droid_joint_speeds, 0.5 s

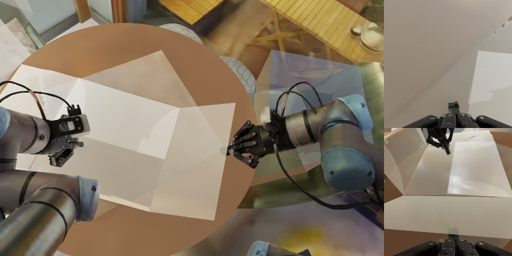R joints 51 -105 140 -110 -51 78, 384 -232 123, 23 61 -76, 87 -48 -13, 0. L joints 65 -68 121 -162 -104 94, 551 116 44, 19 -37 -91, 82 -46 35, 0. Camera 217 52 751, 36 -31 -88, -36 -91 18

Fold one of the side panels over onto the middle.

[0.16, -0.01, -0.09, -0.04, -0.02, 0.21, 1.00, 0.00, 0.00, 0.00, 0.00, 0.00, 0.00, 1.00]
